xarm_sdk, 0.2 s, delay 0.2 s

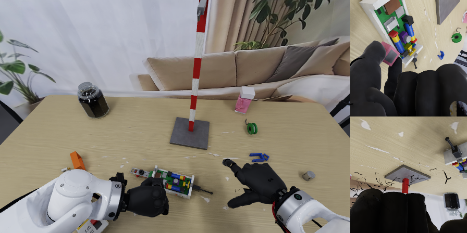R 338 -192 128, 11 57 -82, -99 3 -11, 85, tips -27 -86 212, -11 -204 208, -4 -128 129, 4 -129 100, 23 -132 101. L 318 53 87, 37 -2 -93, 0 -100 2, 19, tips -11 147 192, -1 165 183, -21 139 96, -6 135 87, 10 128 81. Camera 161 -12 621, 68 1 -74, 0 -100 -1
right.set_servo_cartesian([338.3, -192.4, 127.6, -172.3, 34.4, -87.5])
right.set_gripper_position(747)
right.move_thumb(-27.2, -85.9, 212.4)
right.move_index(-10.9, -204.3, 208.3)
right.move_middle(-4.1, -128.2, 128.6)
right.move_ring(4.4, -128.6, 100.2)
right.move_little(23.4, -131.8, 101.2)
left.set_servo_cartesian([317.7, 52.5, 86.5, 178.8, -21.5, 0.7])
left.set_gripper_position(173)
left.move_thumb(-10.6, 146.5, 192.5)
left.move_index(-0.8, 164.5, 183.3)
left.move_middle(-20.7, 138.6, 96.1)
left.move_ring(-5.9, 135.0, 86.9)
left.move_little(10.4, 127.7, 80.7)

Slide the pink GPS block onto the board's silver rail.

right.set_servo_cartesian([337.3, -138.7, 101.2, -175.8, 39.4, -94.8])
right.set_gripper_position(772)
right.move_thumb(-26.6, -86.7, 212.5)
right.move_index(-10.2, -203.5, 208.3)
left.set_servo_cartesian([333.1, 47.5, 78.1, 179.7, -21.5, -10.1])
left.set_gripper_position(0)
left.move_thumb(-10.7, 146.5, 192.5)
